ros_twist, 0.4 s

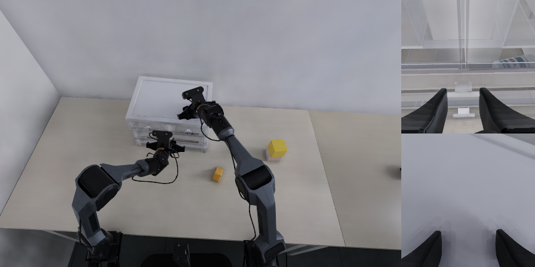R 509 1 243, 64 38 -67, 50 -87 -1, 50. L 424 96 109, 81 -4 -58, -6 -100 -1, 29. Camera -105 -49 1016, 53 0 -84, 5 -100 3

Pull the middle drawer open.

right_twist: {linear: {x: 0.000, y: 0.000, z: 0.000}, angular: {x: 0.00, y: 0.00, z: 0.00}}
right_gripper: {position: 0.050}
left_twist: {linear: {x: -0.121, y: 0.010, z: -0.002}, angular: {x: 0.00, y: 0.00, z: 0.00}}
left_gripper: {position: 0.018}
